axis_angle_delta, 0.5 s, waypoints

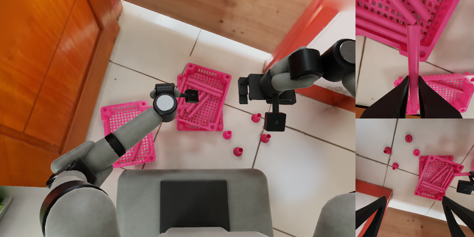R 361 -173 336, 2 1 -100, 2 100 1, 89. L 423 84 120, 1 1 -100, -100 -5 -1, 15. Camera 121 57 942, 30 -2 -95, -1 -100 1

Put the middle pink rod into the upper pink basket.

right gripper: 8.9
left position: 5.7 -10.9 0.2; rotation: -0.02 0.04 -1.00 22.5; gripper: 0.0
